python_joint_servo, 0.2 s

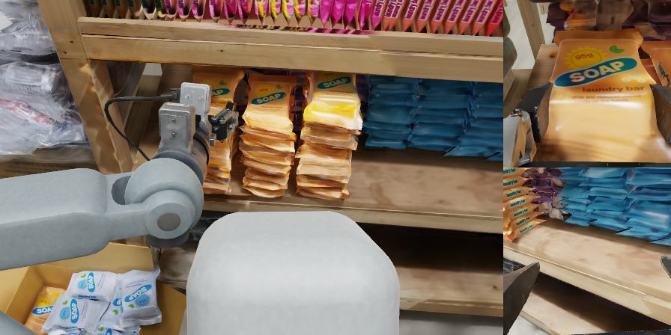R joints -124 54 120 120 66 -35 -56, 303 -440 114, 88 40 -26, 41 -91 -2, 101. L joints 101 39 -102 -134 -145 3 -69, 496 93 214, 94 -13 -32, -14 -99 0, 67. Camera -140 33 800, 64 -1 -77, -2 -100 0
right.servo_j([-2.168, 0.934, 2.092, 2.102, 1.159, -0.610, -0.984])
right.gripper.move(0.101)
left.servo_j([1.756, 0.683, -1.778, -2.346, -2.536, 0.056, -1.198])
left.gripper.move(0.067)

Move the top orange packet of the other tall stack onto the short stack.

left.servo_j([1.785, 0.661, -1.747, -2.368, -2.491, 0.040, -1.185])
left.gripper.move(0.050)
